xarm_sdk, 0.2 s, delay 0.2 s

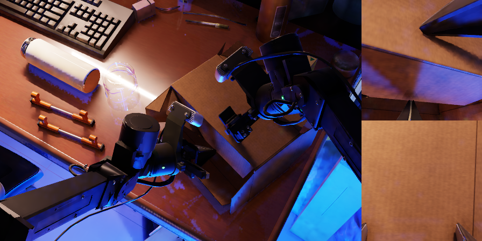R 455 -87 157, 39 38 -84, 70 -71 1, 80. L 391 -29 95, 37 -81 -45, -67 -57 48, 0. Camera -5 6 874, 52 3 -86, 2 -100 -2
right.set_servo_cartesian([454.8, -87.3, 157.4, 179.3, -33.1, 44.8])
right.set_gripper_position(776)
left.set_servo_cartesian([391.2, -29.4, 95.0, 133.4, -48.9, -10.7])
left.set_gripper_position(0)

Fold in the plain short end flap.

right.set_servo_cartesian([441.1, -96.7, 132.7, 179.9, -27.0, 44.6])
left.set_servo_cartesian([326.6, -26.6, 100.5, 126.3, -52.7, -6.3])
